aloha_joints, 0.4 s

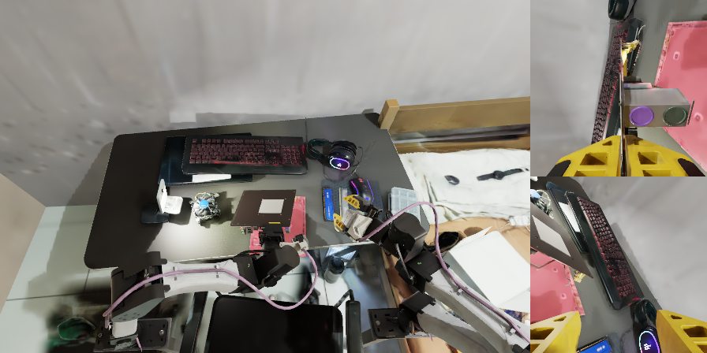R joints 28 47 24 14 -14 -46, 265 -217 235, 73 66 -16, 57 -46 68, 50. L joints -75 114 74 3 -57 45, 257 -34 154, 92 -20 -32, -35 -14 -93, 2. Camera -115 -6 972, 56 0 -83, -4 -100 -3
[-1.315, 1.997, 1.294, 0.057, -1.000, 0.792, 0.03, 0.480, 0.817, 0.412, 0.238, -0.253, -0.806, 0.52]

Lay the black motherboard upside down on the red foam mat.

[-1.322, 2.099, 1.203, 0.308, -1.181, 1.006, 0.00, 0.480, 0.817, 0.412, 0.238, -0.253, -0.806, 0.53]
